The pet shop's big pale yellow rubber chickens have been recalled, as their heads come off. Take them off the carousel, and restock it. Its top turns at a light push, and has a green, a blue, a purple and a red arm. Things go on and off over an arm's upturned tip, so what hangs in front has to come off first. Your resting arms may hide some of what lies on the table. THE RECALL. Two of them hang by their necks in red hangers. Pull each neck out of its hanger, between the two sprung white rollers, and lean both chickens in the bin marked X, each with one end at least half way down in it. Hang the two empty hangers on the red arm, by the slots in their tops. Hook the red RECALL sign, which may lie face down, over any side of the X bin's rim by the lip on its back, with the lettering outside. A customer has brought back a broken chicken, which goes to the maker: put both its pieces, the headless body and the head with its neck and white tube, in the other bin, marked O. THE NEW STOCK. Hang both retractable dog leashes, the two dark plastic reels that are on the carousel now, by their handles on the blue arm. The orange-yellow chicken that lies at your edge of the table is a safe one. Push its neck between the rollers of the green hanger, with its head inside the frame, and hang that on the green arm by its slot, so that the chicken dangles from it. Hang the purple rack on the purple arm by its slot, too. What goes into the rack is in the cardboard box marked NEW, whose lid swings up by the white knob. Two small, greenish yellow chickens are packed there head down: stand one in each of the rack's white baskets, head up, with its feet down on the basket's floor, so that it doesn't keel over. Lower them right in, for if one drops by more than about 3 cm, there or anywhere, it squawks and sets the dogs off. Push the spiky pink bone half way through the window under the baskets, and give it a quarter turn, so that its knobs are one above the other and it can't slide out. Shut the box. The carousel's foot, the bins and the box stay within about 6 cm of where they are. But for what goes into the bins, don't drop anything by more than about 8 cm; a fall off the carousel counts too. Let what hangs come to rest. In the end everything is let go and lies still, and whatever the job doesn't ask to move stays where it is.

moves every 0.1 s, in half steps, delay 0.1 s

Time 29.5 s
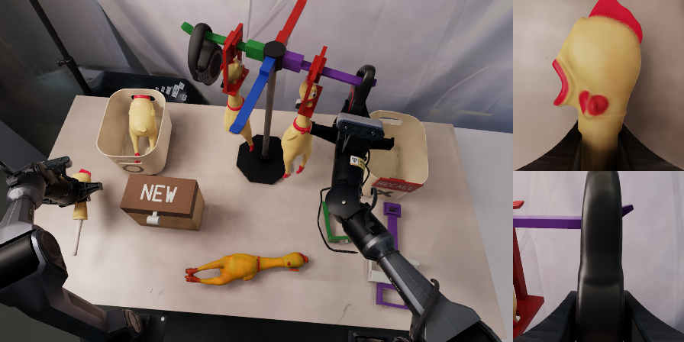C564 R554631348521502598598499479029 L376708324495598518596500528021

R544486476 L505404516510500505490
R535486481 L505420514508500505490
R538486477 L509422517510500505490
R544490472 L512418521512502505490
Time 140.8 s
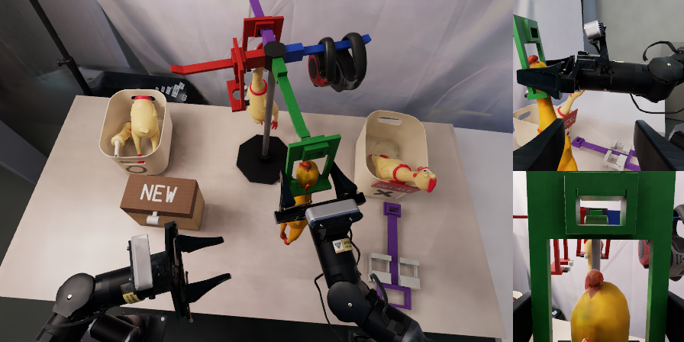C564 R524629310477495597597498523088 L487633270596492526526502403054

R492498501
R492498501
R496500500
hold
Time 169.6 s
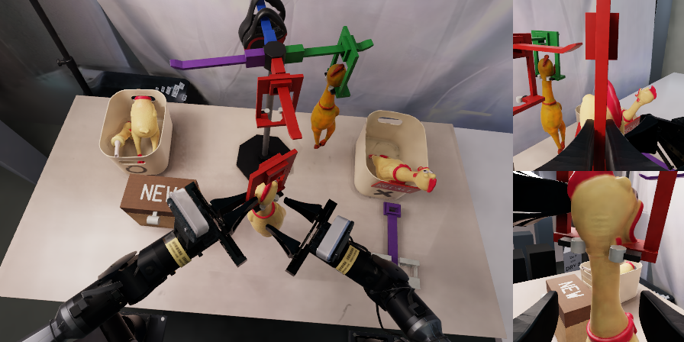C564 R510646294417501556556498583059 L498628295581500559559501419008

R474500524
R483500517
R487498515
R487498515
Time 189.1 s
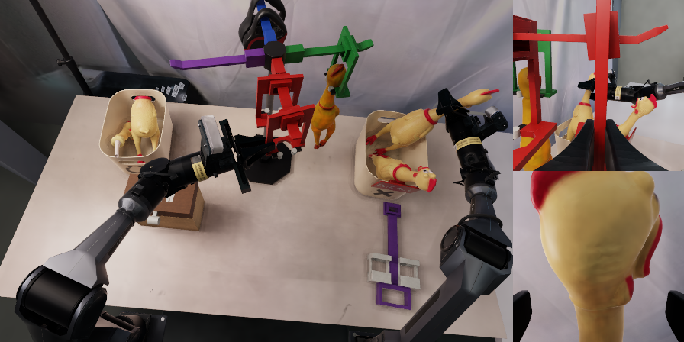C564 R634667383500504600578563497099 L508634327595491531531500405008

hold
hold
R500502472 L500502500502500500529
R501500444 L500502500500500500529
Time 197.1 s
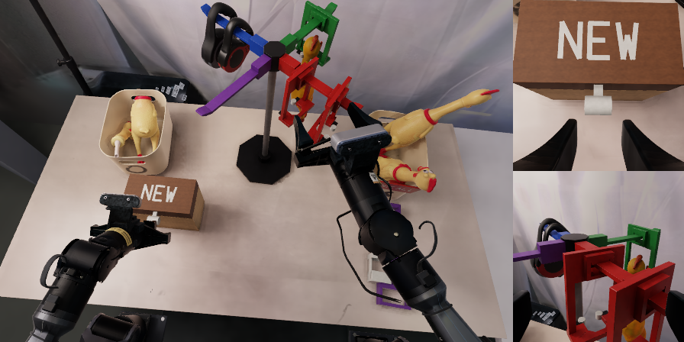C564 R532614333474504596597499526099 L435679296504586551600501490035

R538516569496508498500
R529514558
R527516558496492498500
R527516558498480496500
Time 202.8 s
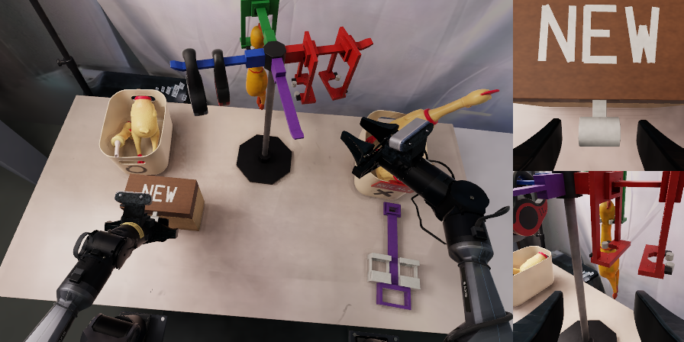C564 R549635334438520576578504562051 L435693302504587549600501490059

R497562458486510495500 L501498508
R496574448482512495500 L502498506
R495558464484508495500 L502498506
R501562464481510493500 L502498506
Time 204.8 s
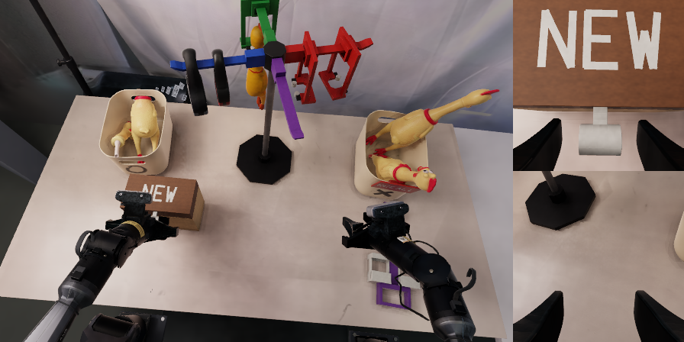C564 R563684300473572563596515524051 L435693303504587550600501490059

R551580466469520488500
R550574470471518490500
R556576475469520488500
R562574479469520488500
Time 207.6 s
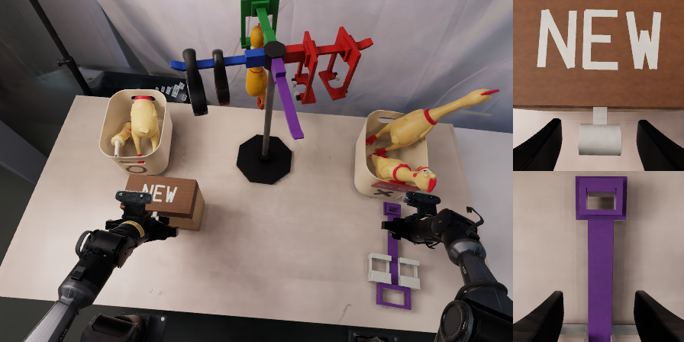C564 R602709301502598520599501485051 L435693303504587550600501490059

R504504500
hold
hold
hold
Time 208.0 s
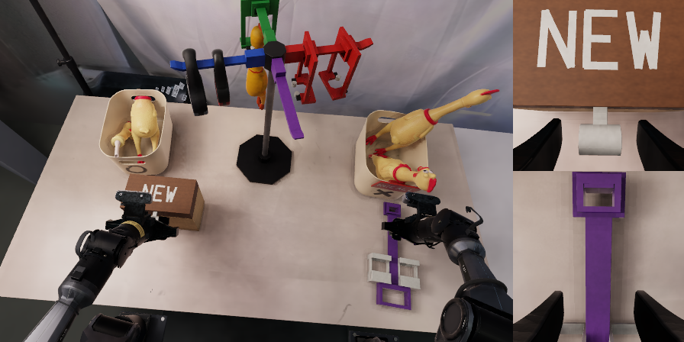C564 R603709300502598519599500485051 L435693303504587550600501490059

hold
R501518514 L500500500500498500460
R502536526 L500500500500498500460
R502534524 L500500500500500500460
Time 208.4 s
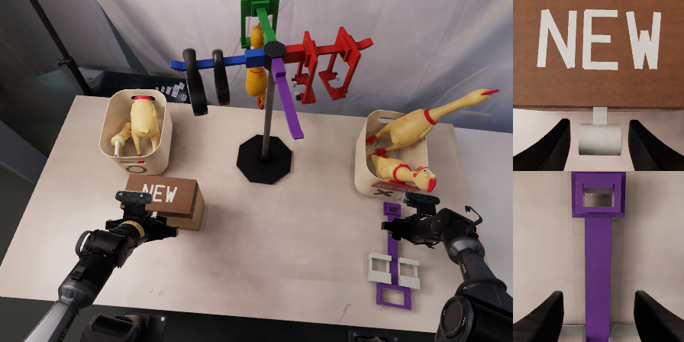C564 R603712301502598518599500485051 L435693303504587550600501491028

R502534522502502498500 L500500500500500500473
R499532518 L500500500500500500473
R497532518 L500500500500500500473
R495522512
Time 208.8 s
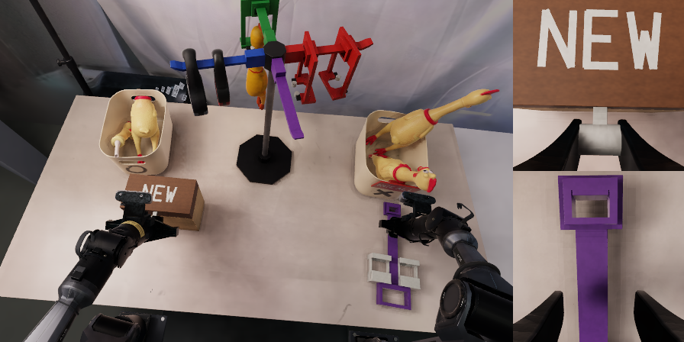C564 R604718304503598518599500483051 L435693303504587550600501491028

R495518508
R495518506
R495520506
R492520505
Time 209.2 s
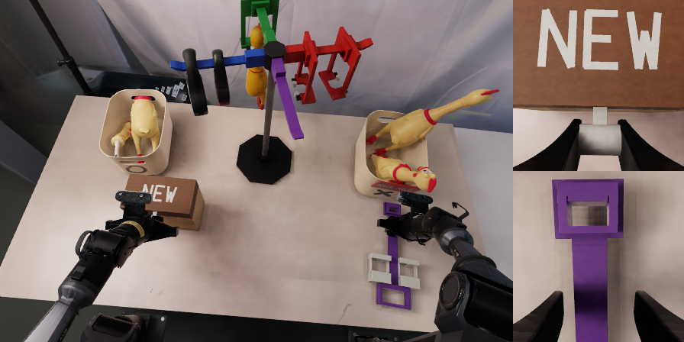C564 R605720305504598519598499483051 L435693303504587550600501491028

R492520505
R490520505
R490518503
R490512501
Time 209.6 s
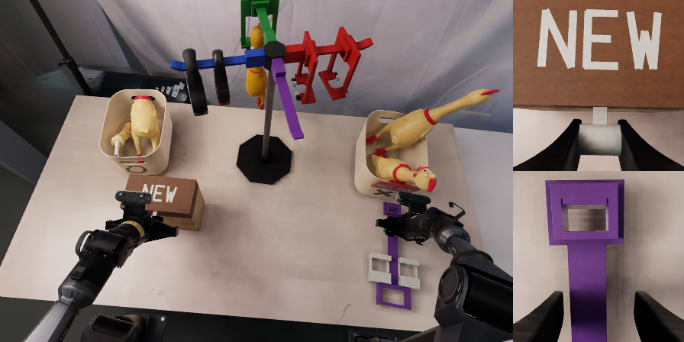C564 R605723306504598519599499483051 L435693303504587550600501491028

R490506499
R490504497
R490504497
R492504497
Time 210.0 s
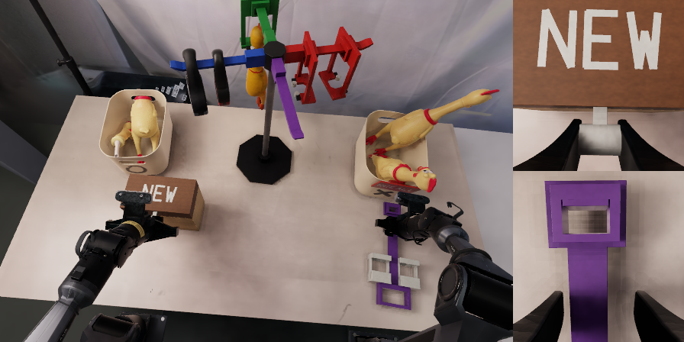C564 R605724306504598519599499483051 L435693303504587550600501491028

R494502498
hold
hold
hold
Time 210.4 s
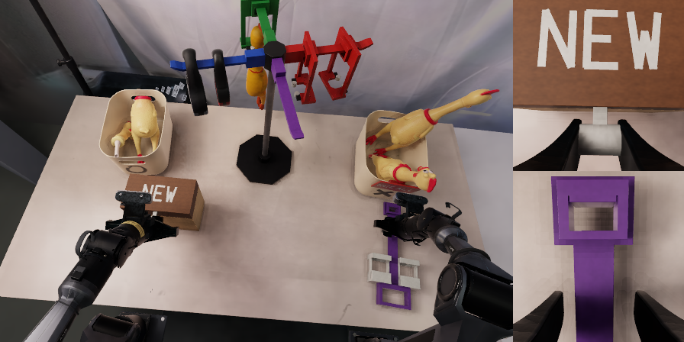C564 R604724306504598519599499484051 L435693303504587550600501491028

hold
R500500500502500500460 L500474506504500500490
R500500500502500500460 L501448512506500502490
R500500500500500500464 L504426528508500501490
R502498500500500500476 L505414540510500499490
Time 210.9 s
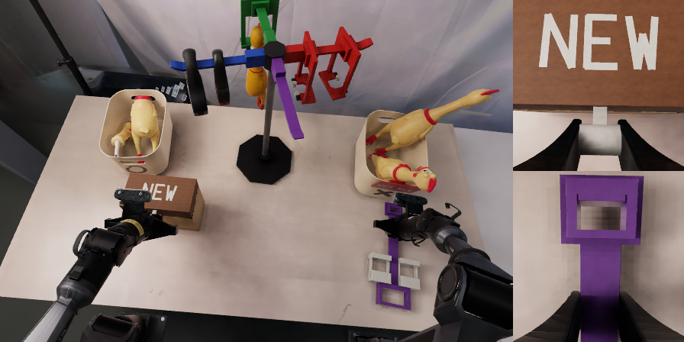C564 R604724306504598519599499484026 L436688304504586551600501491028

R502498500500500500476 L503434532508500499490
R502498500500500500476 L503444540506500500490
L504448548506500500490
L503456540
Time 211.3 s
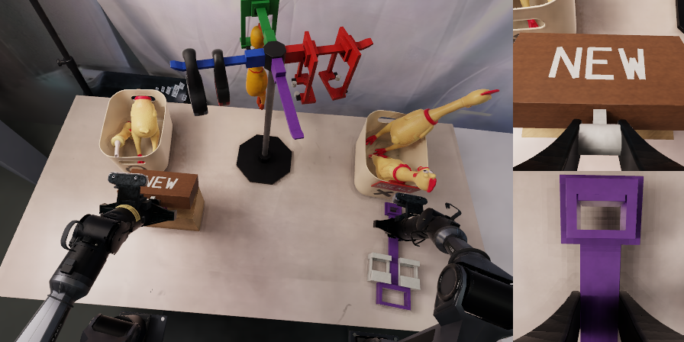C564 R604724306504598519599499484026 L436678312504583556600501492028

L504458550506502500490
L505458560506502500490
L504466552
L507472560506500500490
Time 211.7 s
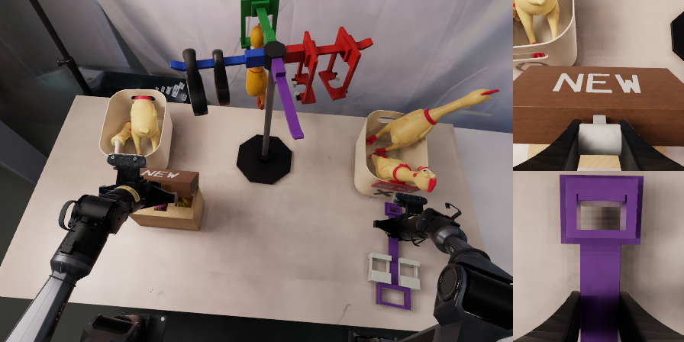C564 R604724306504598519599499484026 L437672320505581558600501491028

L508474570508500499490
L507478558506500500490
L507486566508500499490
L508492576510502499490
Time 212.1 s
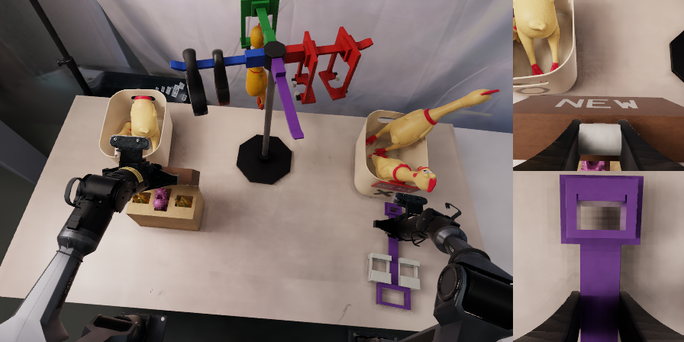C564 R604724306504598519599499484026 L438670329504580560600501492028

L507494564508502499490
L507500560508502499490
L506506554506502500490
L507508556508502499490
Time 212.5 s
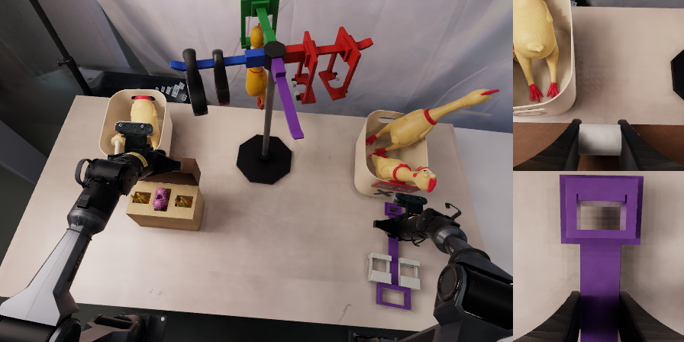C564 R604724306504598519599499484026 L439671340505578563600501492028

L506506544506502500490
L505506536
L504508528504500500490
L504508526
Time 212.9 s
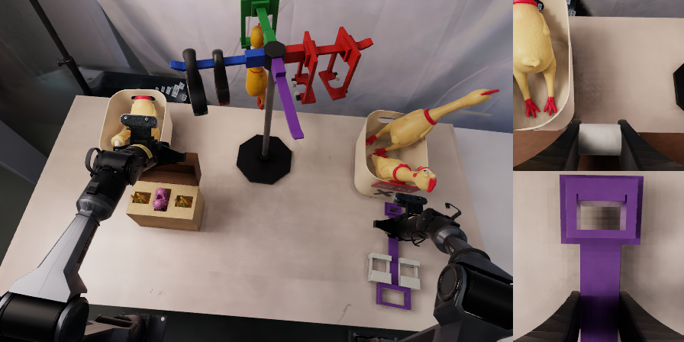C564 R604724306504598519599499484026 L439673346505576564600501491028

L504506522
L504506520504500500490
L503506518
L503506518
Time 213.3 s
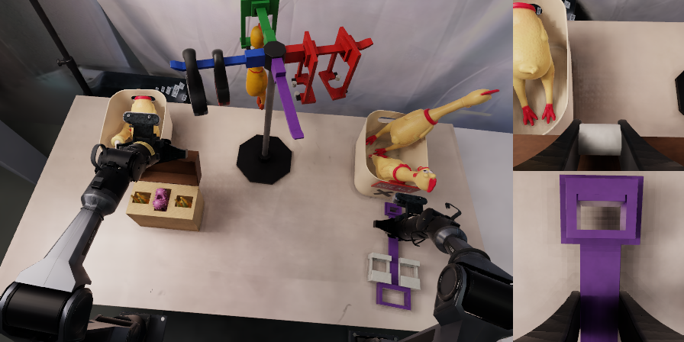C564 R604724306504598519599499484026 L440675349505575566600501491028

L501506516
L501502510
L500500506
L502498504
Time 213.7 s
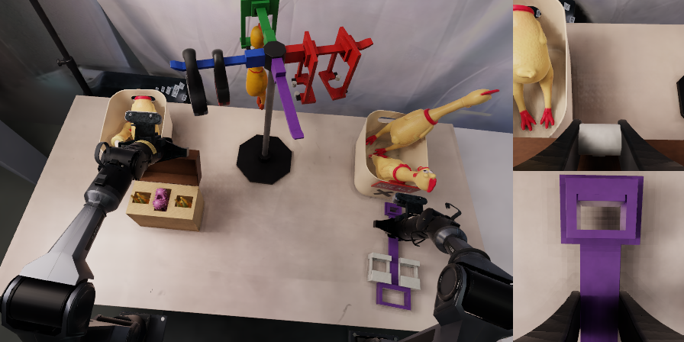C564 R604724306504598519599499484026 L440676350505575566600501491028

L502498504
L500498504
L500498504
L500496502
L502496502
L500496500
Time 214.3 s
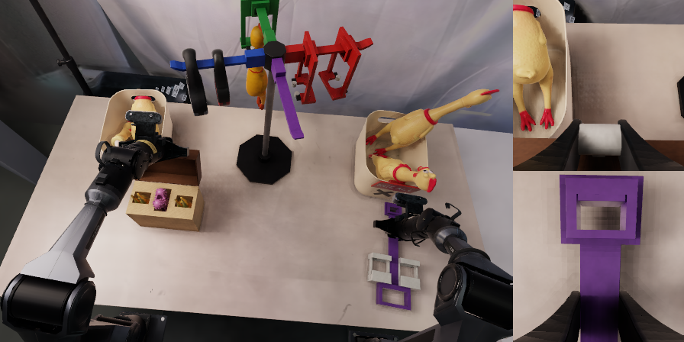C564 R604724306504598519599499484026 L440676351505575566600501492028

L500496500
L500496500
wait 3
R491478485 L500496500502500500523
R482456471 L500498500502500500523
R461444465502498500490 L499488492502500500519
R443448461502496502490 L499478482
R439458465502494502490 L498474478
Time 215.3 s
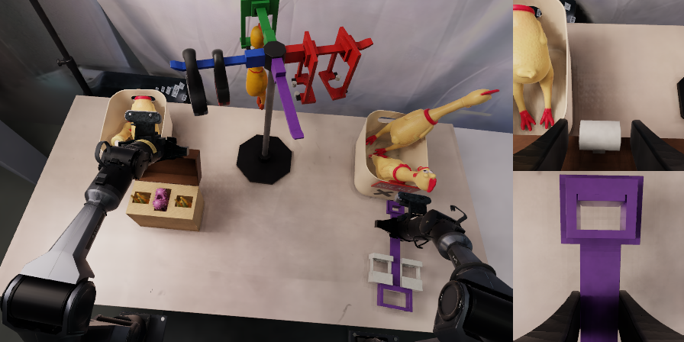C564 R600715303504597523599500485026 L440674350505574567600500492049

R432466475504492502490 L501474464
R427472486508490499490 L502476456496502502500
R419474493510490499490 L506476447494502502500
R443484493508494499490 L505488459494502502500
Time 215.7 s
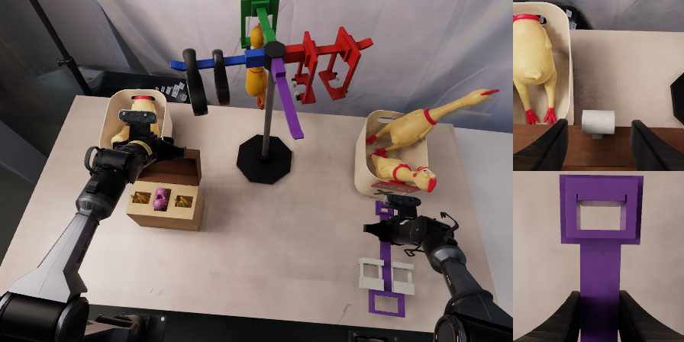C564 R587709301502596527600500492026 L440668345505573568600500492049

R448480498514494501490 L510494451492502503500
R442472501522492502490 L515496441490502503500
R438468503524490502490 L517494434488502503500
R436460505531490506490 L520506424488500501500
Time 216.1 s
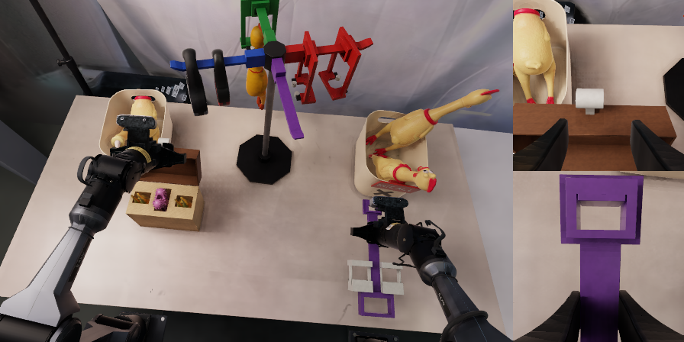C564 R577703301500593537600501499026 L443664337505575566600500491049

R436454505537490507490 L521520418486500501500
R452464506531492508490 L517526432488500503500
R458462507533492505490 L515542439490502503500
R460458507537490505490 L515554439490502503500
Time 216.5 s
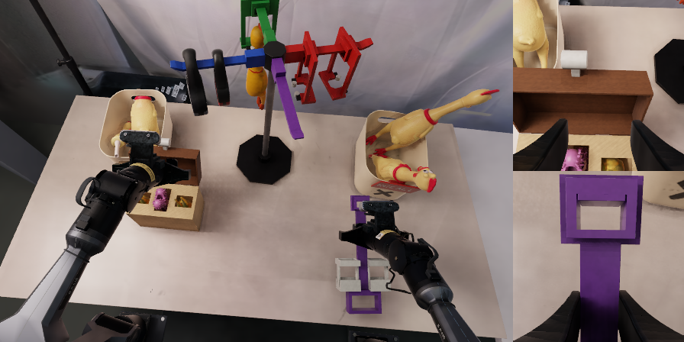C564 R569697301494585552600504505026 L446667326505579562600500492049

R470464506531492506490 L512550449492502503500
R468456507535492505490 L514554453494500502500
R464446507541492505490 L516558453496500500500
R458434507548490504490 L516558453496502500500
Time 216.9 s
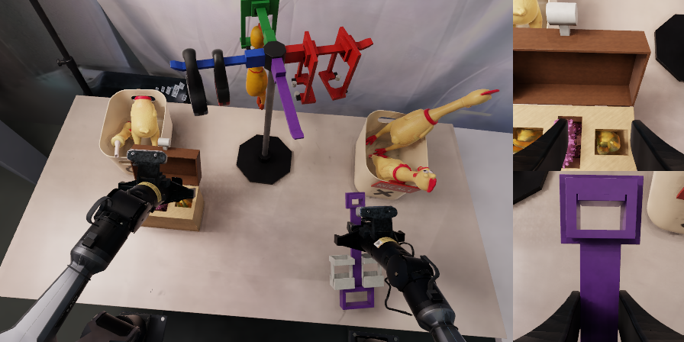C564 R563691301489576564599505511026 L448674319504581559600501492049

R459428509550488502490 L513554459496502500500
R457422510552488504490 L508532473
R454418508553488506490 L505518486
R468440507539492505490 L502508494
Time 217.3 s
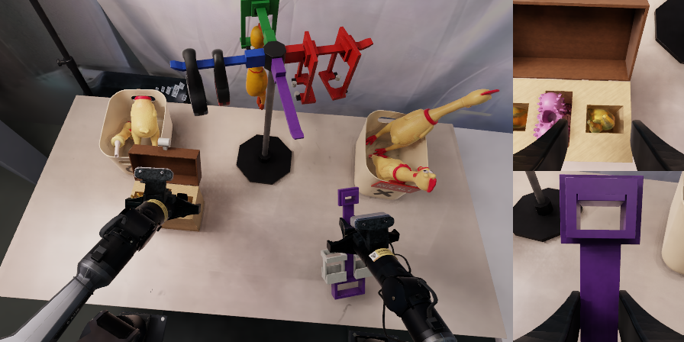C564 R555680301481557580598503521026 L449680314504582558600500492049

R468438507539494507490 L502506496
R464430505541492507490 L500508496
R472442504535496505490 L500508496
R470432506535496507490 L500506496
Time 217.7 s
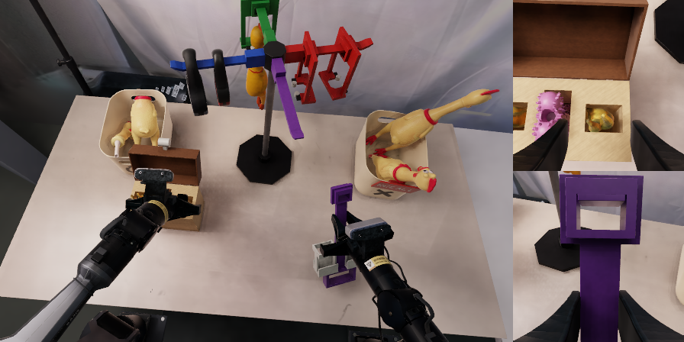C564 R549672301474541587596501528026 L449681313505581558600500492049

R468426505537496507490
R472432504535498507490
R470426504537500505490
R468420505537502505490
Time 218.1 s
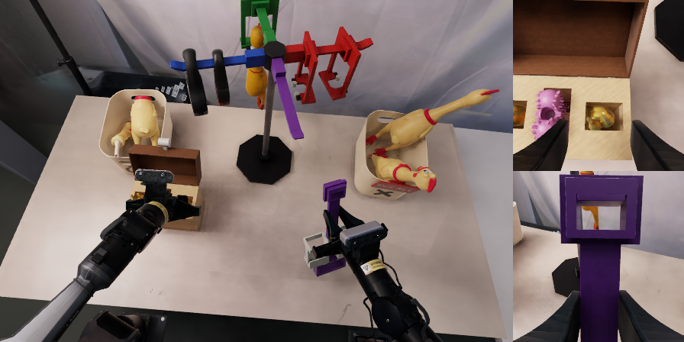C564 R542663301468527591594499533026 L449681313505582558600500492049

R468418503535502505490
R468412505535506507490
R464406505533510507490
R462404505533512507490
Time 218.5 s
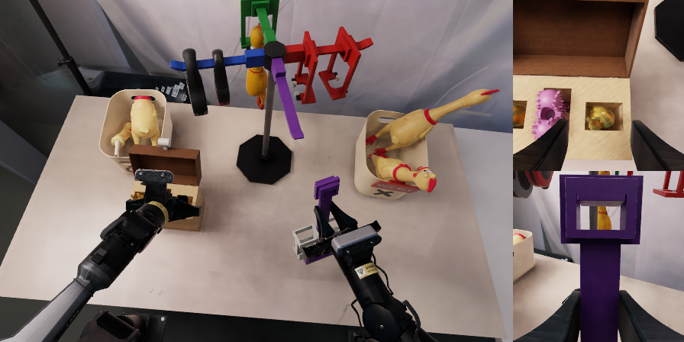C564 R534652301465511593594497535026 L449681313505582558600500492049

R464406507527516508490
R464410507523518506490
R466416507519520507490
R471426514514522505490
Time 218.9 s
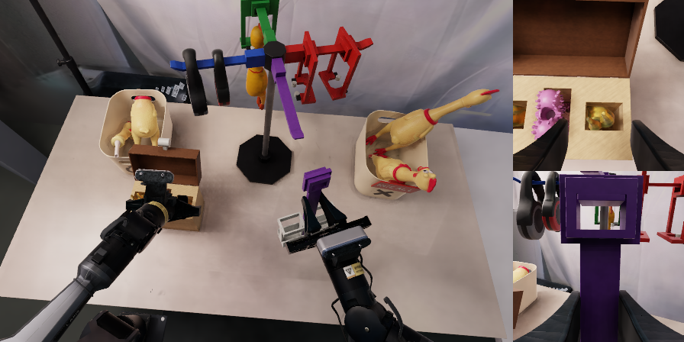C564 R526639301470499595595497530026 L449681313505582558600500492049

R477436518510522505490
R482448520508518503490
R487460515506516502490
R494474521506512500490
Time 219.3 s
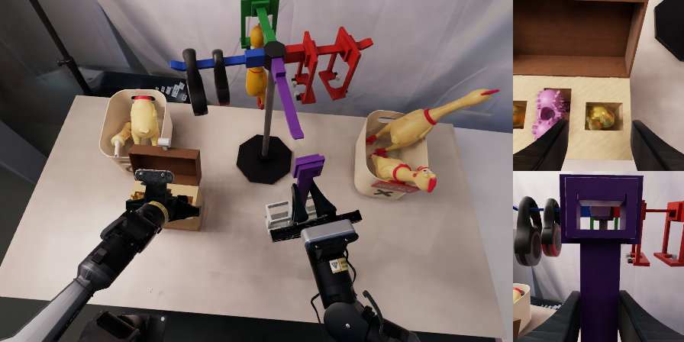C564 R521631303477496597597499523026 L449681313505582558600500492049

R498482524506508500490
R500488524506506500490
R502488524506504500490
R500486522506504500490
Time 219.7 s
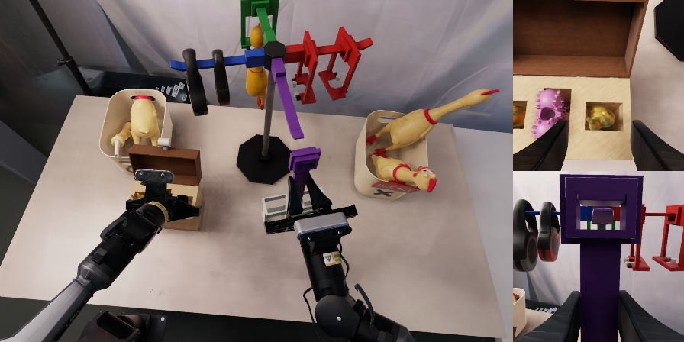C564 R520631306480496598598498520026 L449681313505582558600500492049

R498486522506504500490
R498486522506504500490
R499488518506502500490
R501488512506502500490
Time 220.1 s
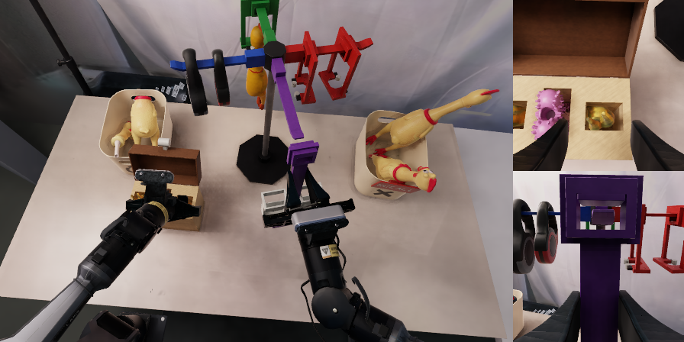C564 R519631309480496598598498520026 L449681313505582558600500492049

R501488508506502500490
R502486506506502502490
R502486506506504502490
R504486506506504500490
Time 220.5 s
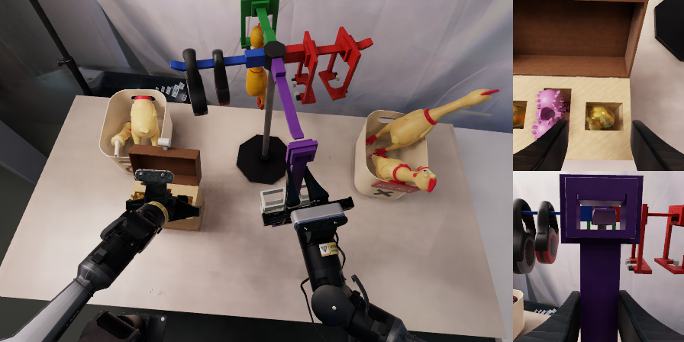C564 R519630309479496598598499521026 L449681313505582558600500492049

R504488504
R506492504
R506494502
R504498502
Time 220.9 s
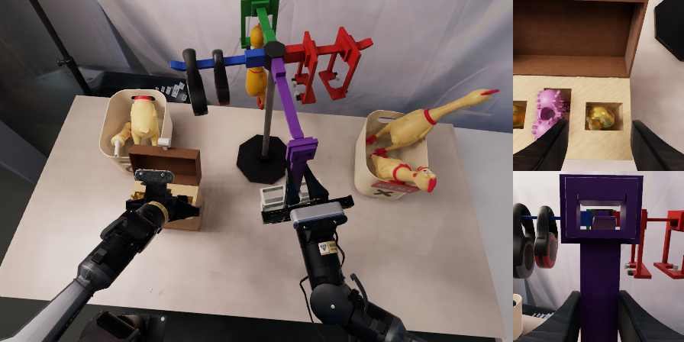C564 R519629310480494598598498519026 L449681313505582558600500492049

hold
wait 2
R500500504
R503502508498500498490
R499502512
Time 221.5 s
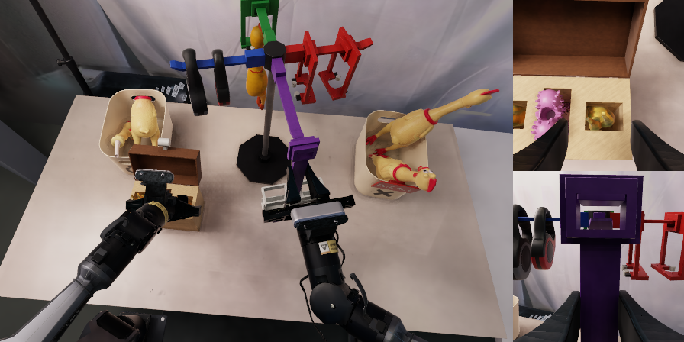C564 R520629310482494598598498518026 L449681313505582558600500492049

R495504514
R491508515
R489508515
R489508515
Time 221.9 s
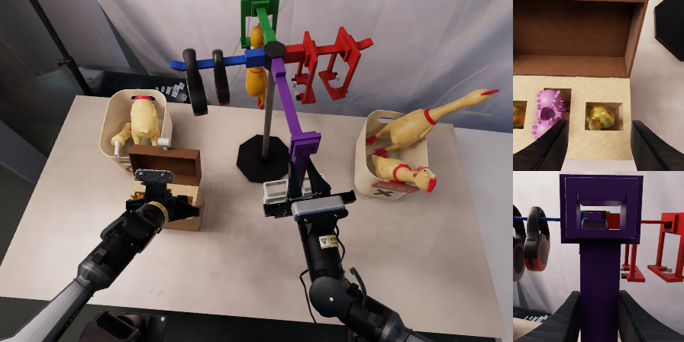C564 R520629313483494598598497517026 L449681313505582558600500492049

R489506517
R489506517
R489508515
R489508515
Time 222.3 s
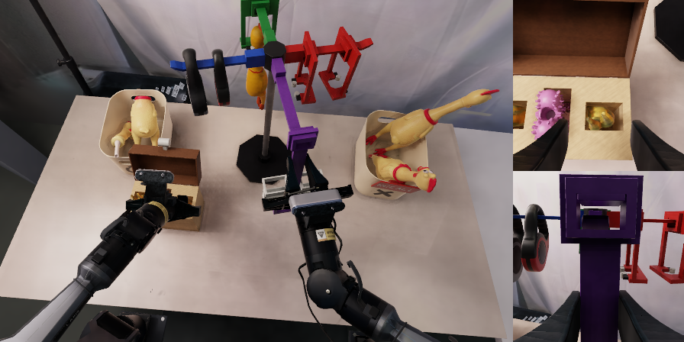C564 R519630316483494598598497517026 L449681313505582558600500492049

R491508515
R491506515500496502490
R491506515
R491506515504496502490
